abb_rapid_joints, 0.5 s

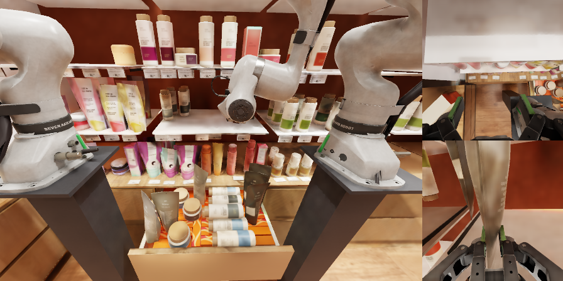R joints 112 20 -27 -149 -80 97 -10, 300 -162 737, 98 -20 0, 20 98 5, 23. L joints 27 -86 32 -157 15 97 39, 137 683 956, 49 -1 -87, 1 -100 2, 91. Camera -427 -3 851, 89 -3 -46, -2 -100 1
T_ROB_R: MoveAbsJ [112.4,19.7,-27.4,-148.8,-80.0,96.6,-10.1], vmax, fine, tool0;
T_ROB_R: g_MoveTo 22.7;
T_ROB_L: MoveAbsJ [26.7,-86.3,32.3,-157.0,15.2,97.0,38.6], vmax, fine, tool0;
T_ROB_L: g_MoveTo 90.8;

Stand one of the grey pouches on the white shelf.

T_ROB_R: MoveAbsJ [105.6,22.2,-33.5,-148.3,-93.2,103.2,-6.8], vmax, fine, tool0;
T_ROB_R: g_MoveTo 0.0;
